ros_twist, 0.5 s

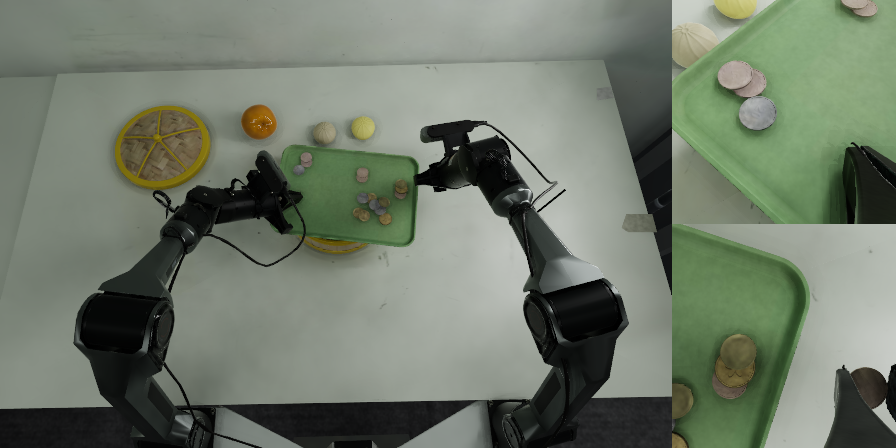R 457 -194 106, 32 5 -95, 18 -98 1, 23. L 433 104 81, 38 -65 -66, -86 -51 1, 0. Camera 55 14 912, 36 1 -93, -2 -100 -2

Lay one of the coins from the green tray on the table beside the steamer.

right_twist: {linear: {x: 0.006, y: -0.132, z: -0.060}, angular: {x: 0.01, y: 0.01, z: 0.14}}
right_gripper: {position: 0.020}
left_twist: {linear: {x: 0.000, y: 0.000, z: 0.000}, angular: {x: 0.00, y: 0.00, z: 0.00}}
left_gripper: {position: 0.000}
